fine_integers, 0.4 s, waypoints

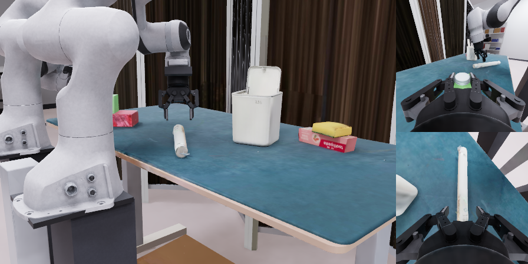R 447 49 77, -18 -29 -94, -83 55 -1, 73. L 361 431 132, 60 -78 -17, -79 -61 0, 37. Camera -300 -1021 324, 60 77 -22, 79 -61 0
44674,4893,7670,13396,-24914,2419,7274,36136,43113,13205,18382,-9006,15418,3697

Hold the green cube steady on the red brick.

44762,4943,7542,13367,-24867,2442,7266,36286,43149,13070,18384,-8994,15463,7
